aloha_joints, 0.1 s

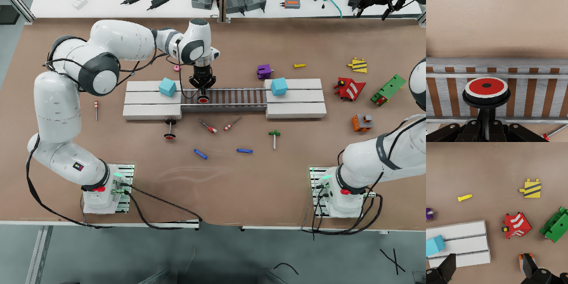R joints -2 -1 -2 -100 0 97 3, 549 -563 418, -5 1 -100, -13 -99 0, 88. L joints -28 34 -16 -100 -3 121 -42, 426 89 96, -26 0 -96, 2 -100 0, 8. Camera -248 14 1157, 36 2 -93, 1 -100 -2
[-0.484, 0.592, -0.272, -1.753, -0.055, 2.120, -0.739, 0.10, -0.030, -0.012, -0.041, -1.739, 0.002, 1.695, 0.059, 1.00]

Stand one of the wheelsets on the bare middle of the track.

[-0.485, 0.608, -0.274, -1.741, -0.057, 2.117, -0.738, 0.00, -0.030, -0.012, -0.041, -1.739, 0.002, 1.695, 0.059, 1.00]
